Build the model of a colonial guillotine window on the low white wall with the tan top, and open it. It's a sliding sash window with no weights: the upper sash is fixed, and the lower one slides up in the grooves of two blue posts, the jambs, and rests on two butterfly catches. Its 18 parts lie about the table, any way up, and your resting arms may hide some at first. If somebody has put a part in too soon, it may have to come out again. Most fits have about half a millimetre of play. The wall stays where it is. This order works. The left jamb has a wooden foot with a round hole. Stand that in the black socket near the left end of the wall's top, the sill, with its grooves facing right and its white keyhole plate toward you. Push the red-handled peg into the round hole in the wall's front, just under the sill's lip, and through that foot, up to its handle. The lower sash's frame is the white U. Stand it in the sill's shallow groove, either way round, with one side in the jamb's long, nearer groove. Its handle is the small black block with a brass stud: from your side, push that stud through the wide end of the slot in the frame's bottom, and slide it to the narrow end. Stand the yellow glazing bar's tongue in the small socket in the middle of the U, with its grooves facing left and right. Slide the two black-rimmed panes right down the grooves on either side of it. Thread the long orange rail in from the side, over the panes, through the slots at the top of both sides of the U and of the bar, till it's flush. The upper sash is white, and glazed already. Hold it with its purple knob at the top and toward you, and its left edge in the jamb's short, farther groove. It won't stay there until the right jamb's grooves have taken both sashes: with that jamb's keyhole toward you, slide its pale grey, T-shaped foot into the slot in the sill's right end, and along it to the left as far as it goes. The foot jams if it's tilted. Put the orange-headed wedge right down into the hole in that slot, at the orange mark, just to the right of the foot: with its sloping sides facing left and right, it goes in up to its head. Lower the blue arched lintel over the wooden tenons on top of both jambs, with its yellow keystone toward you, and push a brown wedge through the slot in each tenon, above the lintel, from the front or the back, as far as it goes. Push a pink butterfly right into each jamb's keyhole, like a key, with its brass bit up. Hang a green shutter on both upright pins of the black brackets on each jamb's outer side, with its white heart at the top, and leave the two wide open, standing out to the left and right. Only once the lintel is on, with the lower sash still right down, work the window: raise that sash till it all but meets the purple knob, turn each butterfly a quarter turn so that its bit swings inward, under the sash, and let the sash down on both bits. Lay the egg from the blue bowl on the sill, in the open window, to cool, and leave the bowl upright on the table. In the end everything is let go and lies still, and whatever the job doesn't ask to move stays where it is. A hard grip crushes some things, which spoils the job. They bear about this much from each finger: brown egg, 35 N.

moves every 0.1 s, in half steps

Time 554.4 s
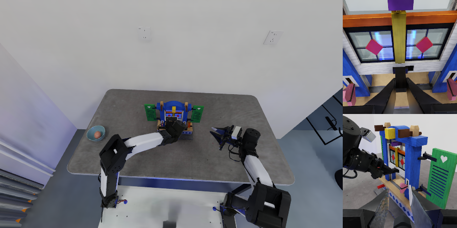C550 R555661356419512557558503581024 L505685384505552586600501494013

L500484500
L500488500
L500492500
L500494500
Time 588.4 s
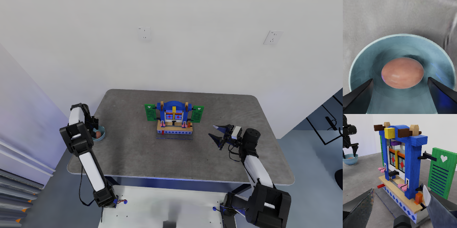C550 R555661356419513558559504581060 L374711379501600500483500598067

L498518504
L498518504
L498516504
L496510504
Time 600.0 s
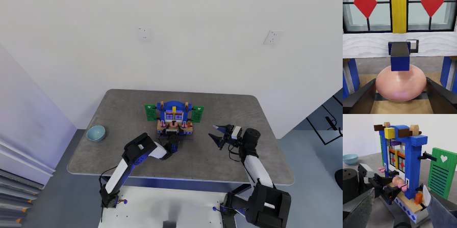C550 R555661356419513558559504581060 L506700392504509599600501496058

L500500500502500500514
L500500500502500500511
L500502500500500500506
hold
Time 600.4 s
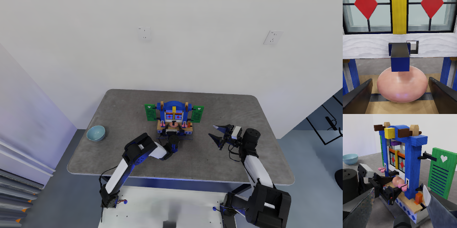C550 R555661356419513558559504581060 L506700392504508600600500496069

hold
hold
L499500482
L498498464
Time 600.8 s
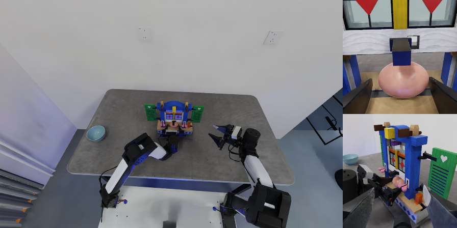C550 R555661356419513558559504581060 L505701390505510599600502495069

L500492454
L500490454
L496490456
L496490456
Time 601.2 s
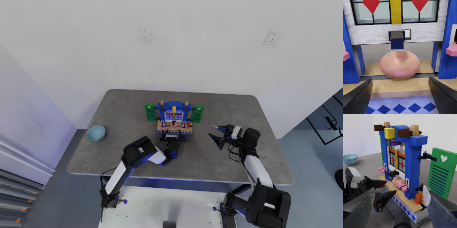C550 R555661356419513558559504581060 L505701382505510599600502494069

L496488458
L498490464
L496490470
L497492482
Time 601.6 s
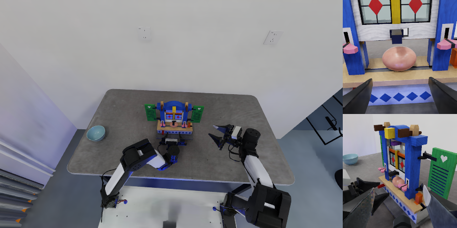C550 R555661356419513558559504581060 L505700375505509599600502494069

L497492486
L497494486
L497494482
L499492482
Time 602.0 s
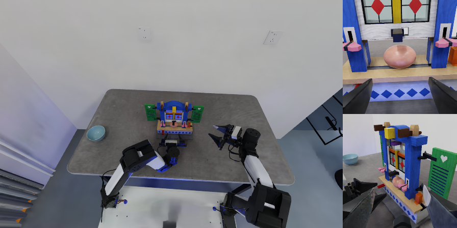C550 R555661356419513558559504581060 L505700373505509599600502495069

L499492482
L497492486
L498494492
L498494496
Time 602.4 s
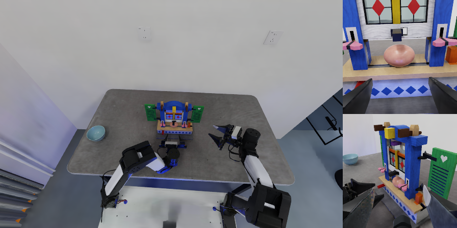C550 R555661356419513558559504581060 L505699371505509599600502495069

L498494498
L498496498
L498494498
L498494498
L500496498
hold
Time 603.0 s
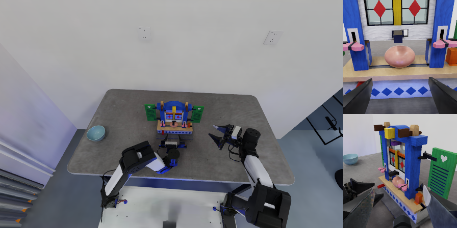C550 R555661356419513558559504581060 L505699370505509600600501495069

hold
hold
hold
hold
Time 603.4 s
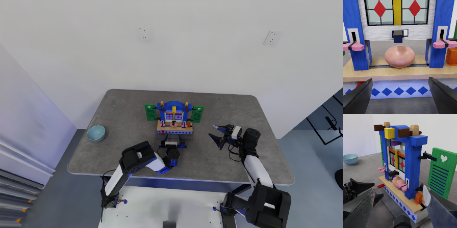C550 R555661356419513558559504581060 L505699370505509600600501495069

hold
hold
hold
hold
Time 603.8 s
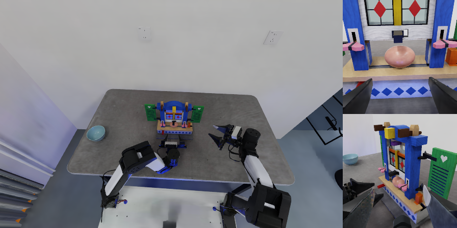C550 R555661356419513558559504581060 L505699370505509600600501495069

hold
hold
hold
hold
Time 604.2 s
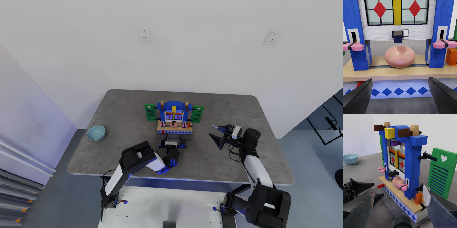C550 R555661356419513558559504581060 L505699370505509600600501495069

done
